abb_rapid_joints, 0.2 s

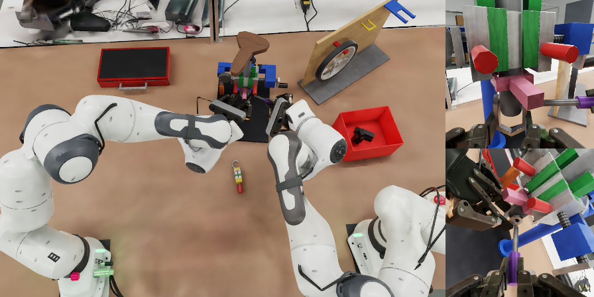R joints -37 -78 90 -148 133 145 -115, 453 -174 255, 78 39 -49, 61 -33 72, 15. L joints -32 33 -28 -111 147 130 -145, 507 -84 225, 84 -52 -18, -53 -85 0, 39. Camera -164 24 1267, 41 -2 -91, -6 -100 -1
T_ROB_R: MoveAbsJ [-37.2,-78.2,89.6,-147.8,133.4,145.2,-115.5], vmax, fine, tool0;
T_ROB_R: g_MoveTo 14.8;
T_ROB_L: MoveAbsJ [-31.5,32.8,-27.7,-111.2,147.0,130.3,-145.4], vmax, fine, tool0;
T_ROB_L: g_MoveTo 38.6;

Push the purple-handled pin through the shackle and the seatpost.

T_ROB_R: MoveAbsJ [-37.2,-78.2,89.6,-147.8,133.4,145.3,-115.5], vmax, fine, tool0;
T_ROB_R: g_MoveTo 0.4;
T_ROB_L: g_MoveTo 0.1;
